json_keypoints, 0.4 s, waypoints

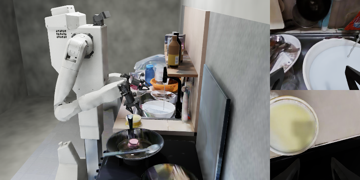R 382 -189 276, 33 16 -93, 94 -10 32, 45. L 448 246 306, 94 0 -35, 0 -100 1, 89. Camera 548 -1750 1010, -10 93 -34, 99 11 0
{"right": {"points": [342.6, -208.1, 387.3, 351.5, -185.9, 265.3, 412.9, -192.7, 286.0]}, "left": {"points": [335.5, 245.5, 348.2, 448.0, 191.2, 306.2, 447.6, 300.1, 305.5]}}

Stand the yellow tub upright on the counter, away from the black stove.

{"right": {"points": [298.7, -173.7, 363.3, 297.8, -173.2, 241.2, 338.2, -154.3, 249.4]}, "left": {"points": [337.6, 246.5, 349.3, 450.0, 192.2, 307.2, 449.6, 301.1, 306.5]}}
